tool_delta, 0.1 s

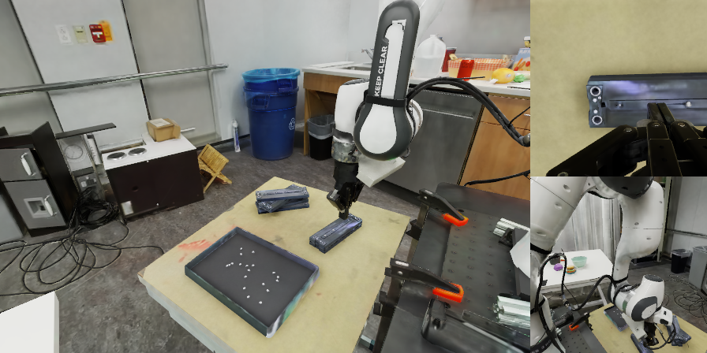R 194 448 611, 0 100 -1, -78 -1 -63, 5. Camera 398, -2 47 88, 100 4 0

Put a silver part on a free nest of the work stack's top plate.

R497469504501500500495
